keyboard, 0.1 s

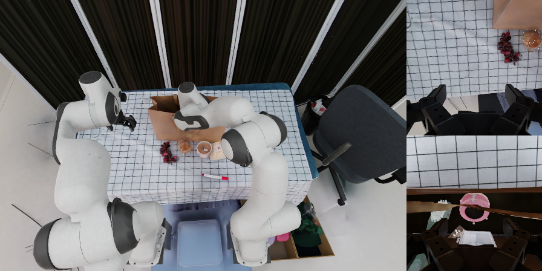R -67 1105 700, 1 100 10, 100 0 -3, 81. L -355 877 511, 0 100 0, 100 0 -3, 85. Camera 1227, 0 88 48, 100 0 0

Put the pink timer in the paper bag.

-
